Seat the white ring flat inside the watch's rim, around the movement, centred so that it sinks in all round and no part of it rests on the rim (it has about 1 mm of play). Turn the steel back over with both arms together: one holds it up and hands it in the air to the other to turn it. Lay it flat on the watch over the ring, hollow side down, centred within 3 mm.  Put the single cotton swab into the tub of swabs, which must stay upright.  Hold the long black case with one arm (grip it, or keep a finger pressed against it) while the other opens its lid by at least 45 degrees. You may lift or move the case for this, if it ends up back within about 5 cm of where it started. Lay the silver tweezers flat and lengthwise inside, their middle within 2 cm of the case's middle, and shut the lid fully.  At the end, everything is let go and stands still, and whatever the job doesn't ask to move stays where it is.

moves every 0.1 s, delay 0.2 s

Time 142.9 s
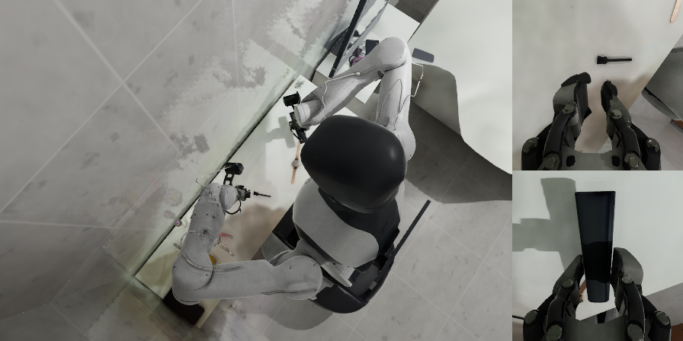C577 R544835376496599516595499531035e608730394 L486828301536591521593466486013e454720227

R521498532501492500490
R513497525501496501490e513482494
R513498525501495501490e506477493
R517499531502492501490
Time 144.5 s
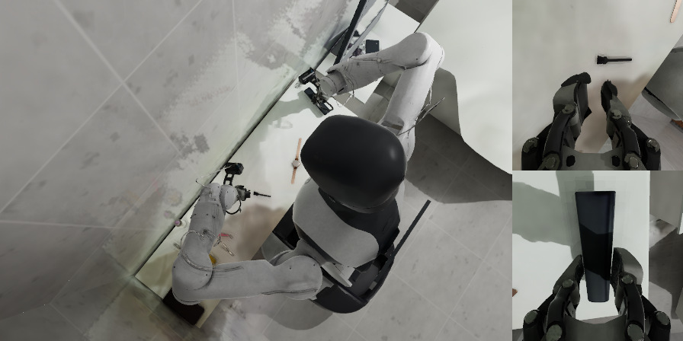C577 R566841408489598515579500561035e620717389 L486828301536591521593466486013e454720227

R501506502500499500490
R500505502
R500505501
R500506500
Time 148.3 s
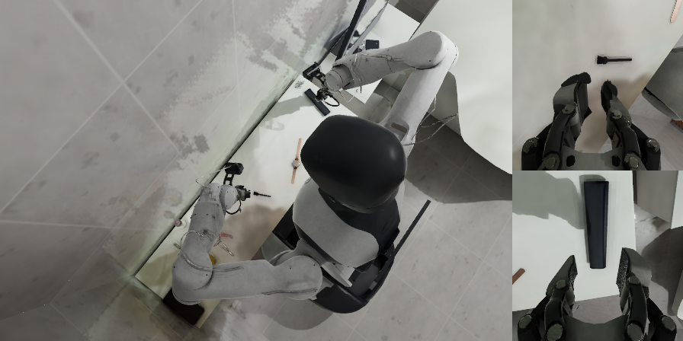C577 R569828407490598514579499562052e623706382 L486828301536591521593466486013e454720227

hold
hold
hold
hold
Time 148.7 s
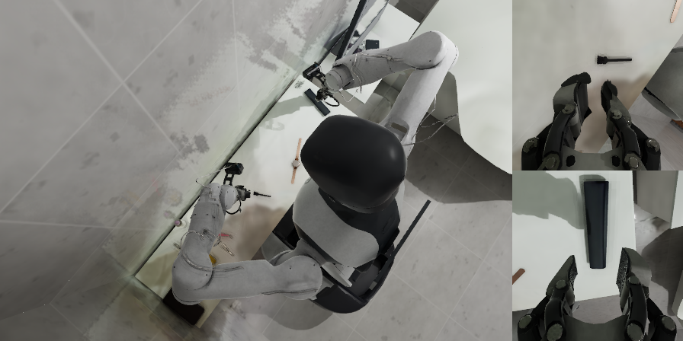C577 R569828407490598514579499562052e623706382 L486828301536591521593466486013e454720227

done
